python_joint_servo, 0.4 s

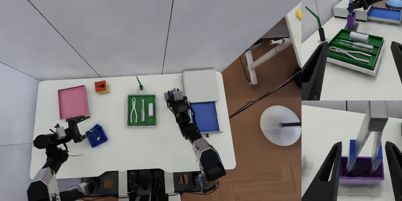R joints 19 115 -65 -27 -10 3, 506 -189 112, 90 12 -41, 14 -99 3, 49. L joints 12 97 -41 -61 -81 -3, 338 233 224, 35 -94 0, -94 -35 0, 70. Camera 286 -58 960, 20 0 -98, -5 -100 -1
right.servo_j([0.330, 2.015, -1.137, -0.473, -0.172, 0.059])
right.gripper.move(0.049)
left.servo_j([0.206, 1.697, -0.714, -1.070, -1.416, -0.053])
left.gripper.move(0.070)

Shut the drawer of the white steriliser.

right.servo_j([0.341, 1.971, -1.081, -0.479, -0.179, 0.059])
right.gripper.move(0.050)
